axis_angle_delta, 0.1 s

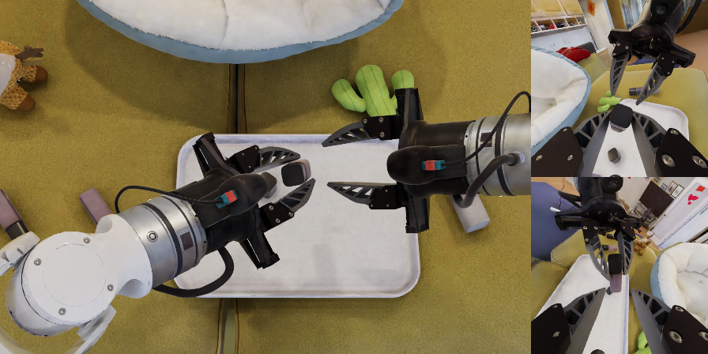R 486 -184 155, 26 80 -54, 87 5 49, 43. L 480 -133 152, 52 -76 -39, -85 -42 -31, 27. Camera 117 -82 895, 44 -2 -90, -5 -100 0

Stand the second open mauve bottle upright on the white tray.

right position: 0.1 0.8 -0.6; rotation: -0.57 0.17 0.80 1.6; gripper: 4.4
left position: 0.1 0.1 0.0; rotation: 0.57 -0.77 0.27 0.2; gripper: 1.1
